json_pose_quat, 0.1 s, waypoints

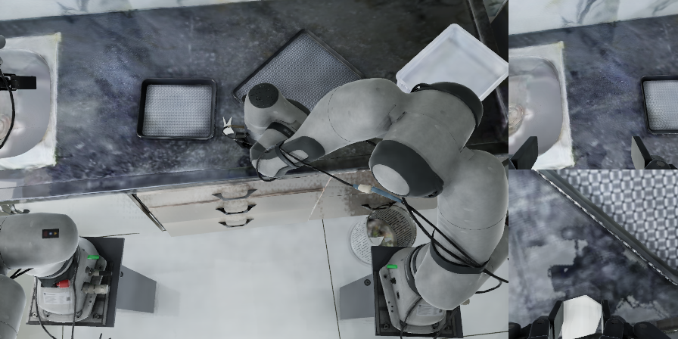R 350 -35 31, 1 1 -100, -7 -100 -1, 39. L 349 518 406, 49 -1 -87, -2 -100 0, 89. Camera -148 -22 1326, 32 0 -95, 3 -100 1
{"right": {"position": [0.350, -0.035, 0.031], "rotation": [0.005, -0.999, 0.035, -0.006], "gripper": 0.039}, "left": {"position": [0.349, 0.518, 0.406], "rotation": [0.003, 0.968, -0.011, 0.251], "gripper": 0.089}}

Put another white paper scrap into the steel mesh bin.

{"right": {"position": [0.343, -0.040, 0.061], "rotation": [-0.002, -0.999, 0.037, 0.003], "gripper": 0.000}}
